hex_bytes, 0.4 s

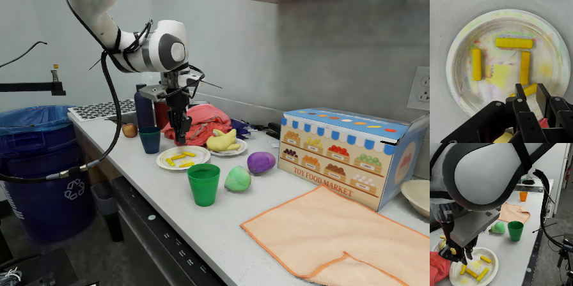R -120 278 740, 0 100 0, -56 0 83, 21. Camera 351, -1 37 93, 100 2 0

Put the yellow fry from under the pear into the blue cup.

88B80E9627FE7FD8289BA
